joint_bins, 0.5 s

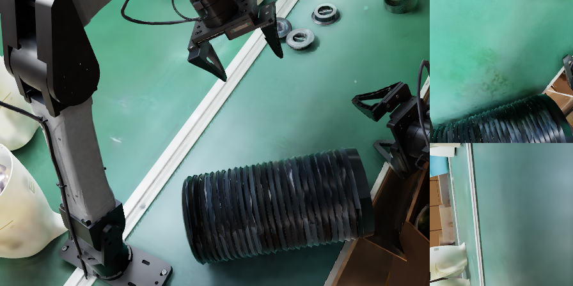R joints 49 134 83 26 -19 78, 365 102 60, 33 86 -38, -7 -38 -92, 98. L joints -7 108 101 -83 22 -34, 342 294 166, -4 -37 -93, 47 -83 31, 97. Camera -114 -41 706, 43 45 -78, 48 -85 -22

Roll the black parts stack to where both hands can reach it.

130 131 126 142 130 130 255 127 154 158 124 131 105 254
